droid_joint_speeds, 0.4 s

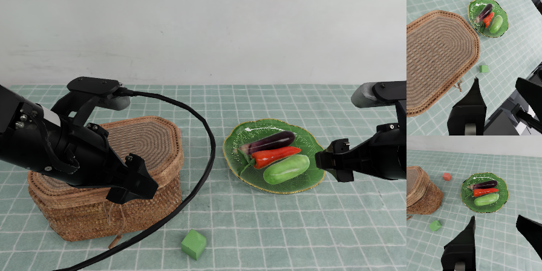R joints 22 65 -48 -5 34 13, 302 -192 210, 65 21 -73, 22 -97 -8, 78. L joints -23 70 -61 -19 58 14, 249 124 222, 30 -44 -85, -54 -81 22, 66. Camera 16 33 517, 74 -2 -68, -2 -100 1

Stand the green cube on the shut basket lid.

[0.00, 0.00, 0.00, 0.00, 0.00, 0.00, 0.21, -0.56, 0.34, -0.04, 0.50, -0.13, -0.59, 0.33]
